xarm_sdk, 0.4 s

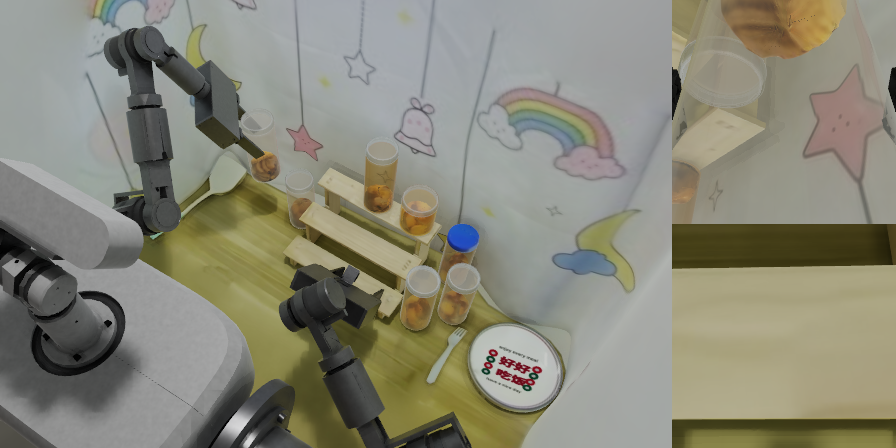R 484 -60 58, 70 -3 -71, -4 -100 0, 94. L 580 265 253, 31 -37 -87, 76 65 0, 68. Camera -69 -349 1176, 49 31 -82, 52 -85 -1
right.set_servo_cartesian([483.8, -59.8, 58.4, -179.9, -44.8, -2.5])
right.set_gripper_position(850)
left.set_servo_cartesian([580.2, 264.6, 252.9, -179.8, 29.3, 130.4])
left.set_gripper_position(619)

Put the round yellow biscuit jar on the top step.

right.set_servo_cartesian([485.6, -59.4, 61.3, -180.3, -44.4, -2.6])
left.set_servo_cartesian([577.9, 269.4, 281.7, -180.4, 29.3, 130.3])
left.set_gripper_position(524)
